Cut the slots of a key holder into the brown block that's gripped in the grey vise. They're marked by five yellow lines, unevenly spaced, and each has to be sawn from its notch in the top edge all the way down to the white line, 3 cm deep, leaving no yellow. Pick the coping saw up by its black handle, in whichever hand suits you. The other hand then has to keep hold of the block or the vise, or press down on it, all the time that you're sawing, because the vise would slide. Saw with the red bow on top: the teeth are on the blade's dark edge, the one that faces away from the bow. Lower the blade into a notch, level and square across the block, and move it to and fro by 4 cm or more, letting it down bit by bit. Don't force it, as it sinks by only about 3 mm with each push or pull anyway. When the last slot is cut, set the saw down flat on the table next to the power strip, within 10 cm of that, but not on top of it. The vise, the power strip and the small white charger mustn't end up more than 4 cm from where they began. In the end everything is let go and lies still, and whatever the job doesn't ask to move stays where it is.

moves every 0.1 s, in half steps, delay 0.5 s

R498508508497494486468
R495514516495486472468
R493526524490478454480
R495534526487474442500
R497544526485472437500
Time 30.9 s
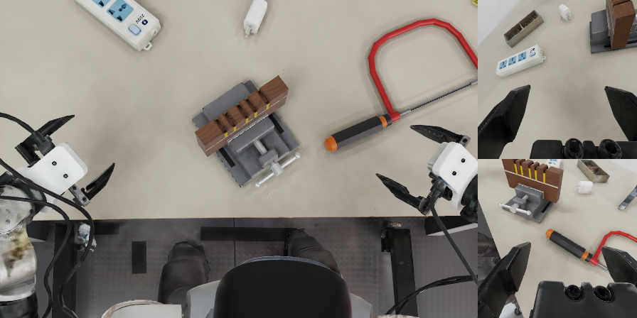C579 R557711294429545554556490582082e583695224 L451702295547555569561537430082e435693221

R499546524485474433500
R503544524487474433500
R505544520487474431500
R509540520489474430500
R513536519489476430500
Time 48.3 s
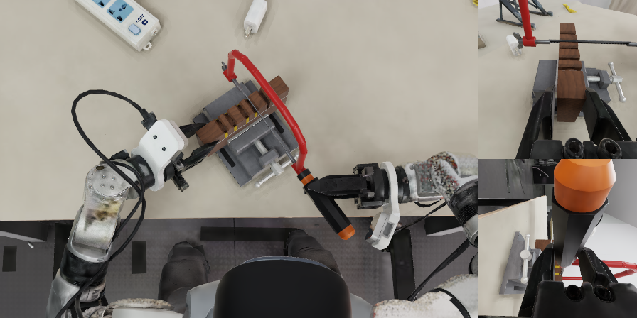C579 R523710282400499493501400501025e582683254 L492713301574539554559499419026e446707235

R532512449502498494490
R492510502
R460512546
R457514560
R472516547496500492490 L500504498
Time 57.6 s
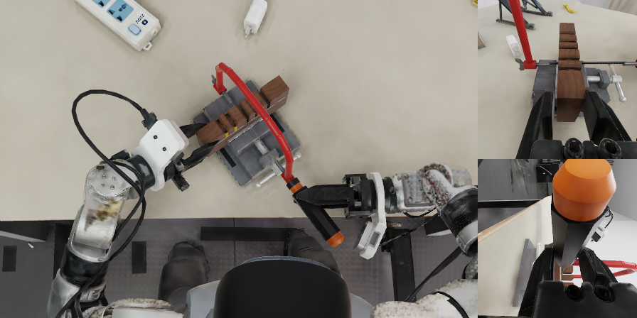C579 R519715279400502495498400504025e581687252 L492713301574539554559499419026e446707235

R510456492510500504490
R517436481508500504490
R517424475504500506490
R520444465
R518464459
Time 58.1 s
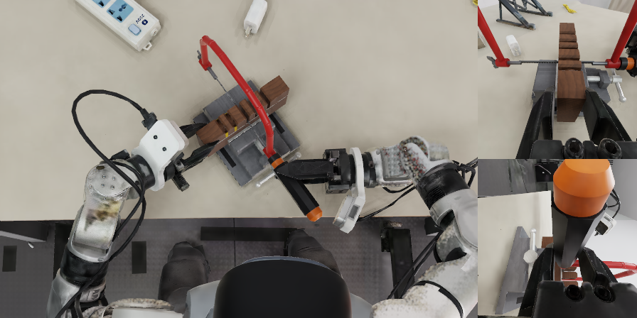C579 R514715287400502495498400504025e575688259 L492713301574539554559499419026e446707235

R502494448
R486508445e516514455
R482506463e507516470
R491496488
R498492504
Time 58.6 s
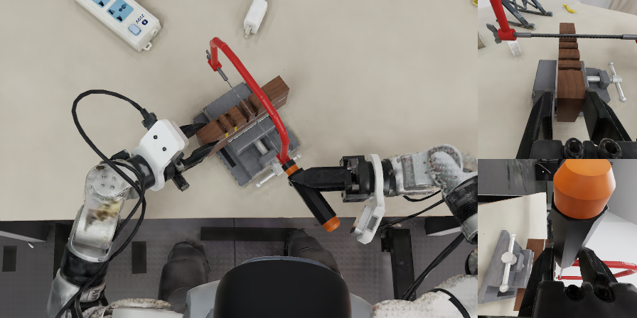C579 R519705281400502495498400501025e582683253 L492713301574539554559499419026e446707235

hold
hold
hold
hold
hold
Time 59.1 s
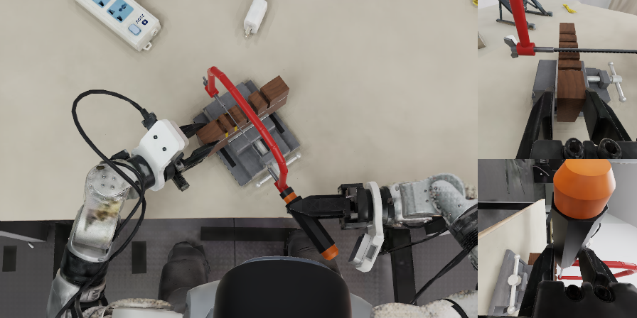C579 R518706273400500495500400501025e585685246 L492713301574539554559499419026e446707235

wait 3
R500512500
R502524500
R502534500498500496490
R502536498494500494490
R479526529494500496490
R457518560
R459518562496500496490
R472516549494502496490
R510516492496502496490
R540514448
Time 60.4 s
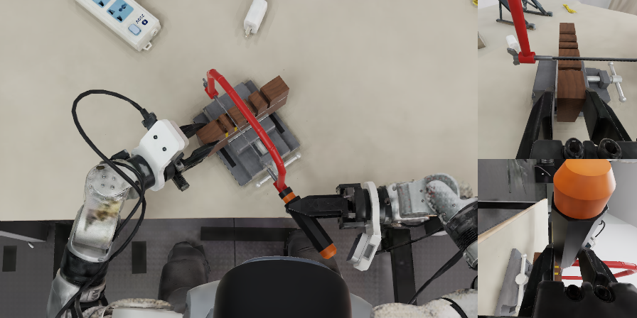C579 R517709274400501495499400501025e583686248 L492713301574539554559499419026e446707235

R543510432
R534514448
R494510502
R464512546
R454516558
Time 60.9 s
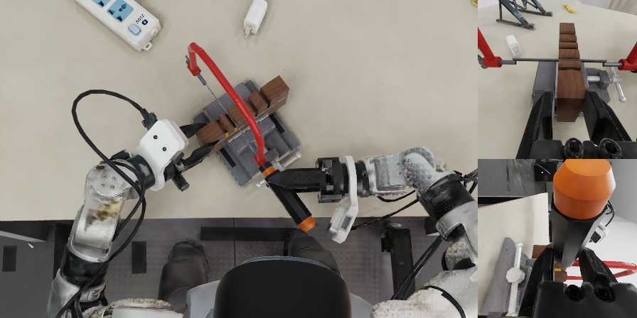C579 R512711281400500495500400502025e577690255 L492713301574539554559499419026e446707235

R472518547494500496490
R510516492494500496490
R542516448
R543512432
R534514446
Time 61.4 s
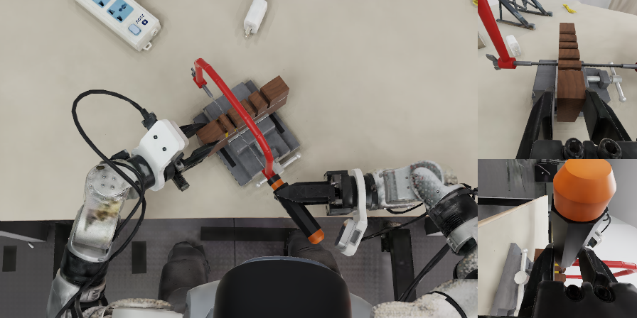C579 R513712280400501495499400499025e580689251 L492713301574539554559499419026e446707235

R492510500
R464510546
R457514560496500494490
R470514545492500494490
R510514490492500496490
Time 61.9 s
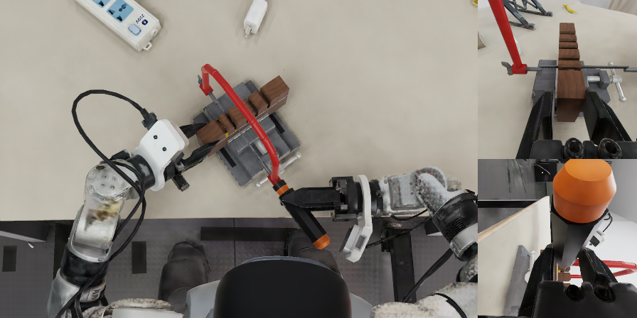C579 R516714276400501496499400502025e580689251 L492713301574539554559499419026e446707235

R540512446494502496490
R547506432496500496490
R530504447498498494490
R492504502
R462508548
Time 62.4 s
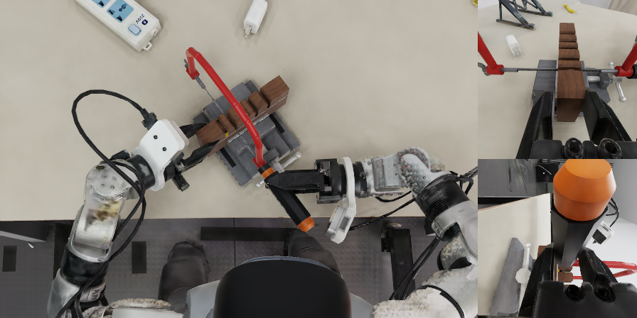C579 R511714283400502495498400502025e576691255 L492713301574539554559499419026e446707235

R459514560
R472516545492502496490
R510512490494500496490
R540506448
R545502434
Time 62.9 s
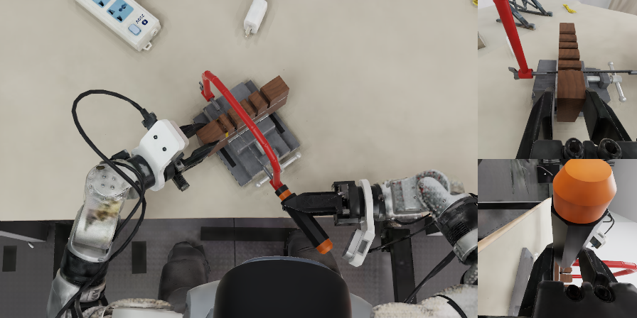C579 R515714277400503495497400503025e582689249 L492713301574539554559499419026e446707235

R530500445
R492504500
R462508546
R457512560e452526550
R470512545494502498490
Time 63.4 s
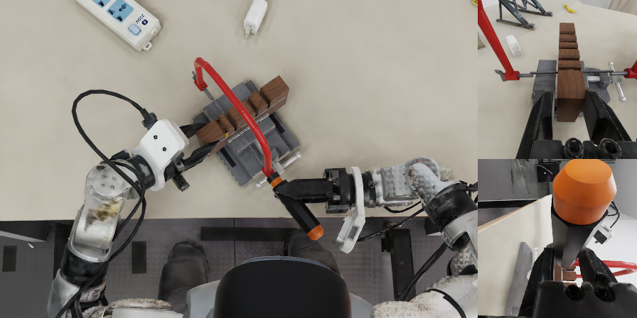C579 R515715278400503496497400506025e578690253 L492713301574539554559499419026e446707235

R487508521496502500490
R496506510502500498490
R506482496506500502490
R510458490510500504490
R515438477508500506490
